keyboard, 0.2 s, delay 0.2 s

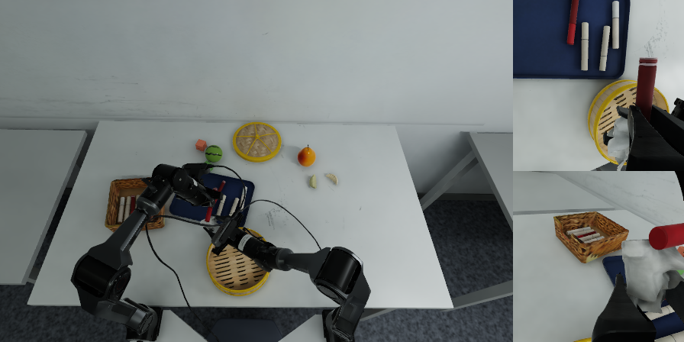R -130 888 371, -79 27 55, 52 -16 84, 43. L -131 825 414, 33 93 15, 94 -31 -17, 13. Camera 1045, 1 84 54, 100 -2 0

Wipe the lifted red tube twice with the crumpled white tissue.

R> d5 f11 w11 x5 L> x13
